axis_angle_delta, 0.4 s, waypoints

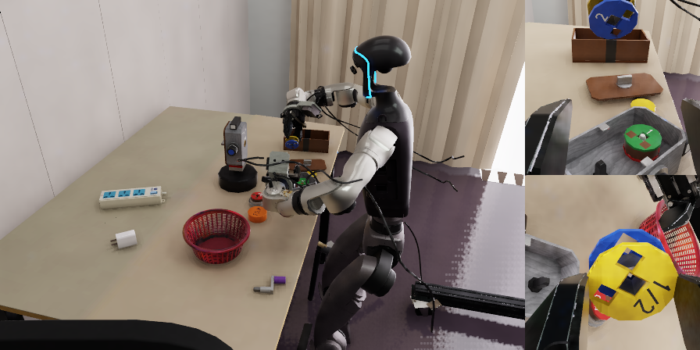R 265 -21 172, -24 86 -44, 48 50 72, 39. L 239 105 148, 14 -99 -1, -99 -14 4, 53. Camera -97 1120 756, 32 -80 -51, -93 -37 0

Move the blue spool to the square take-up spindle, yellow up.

right position: -0.1 1.3 -1.1; rotation: -0.91 0.02 0.40 10.2; gripper: 0.0
left position: -1.0 5.1 -1.3; rotation: 0.98 0.21 0.02 9.0; gripper: 5.3
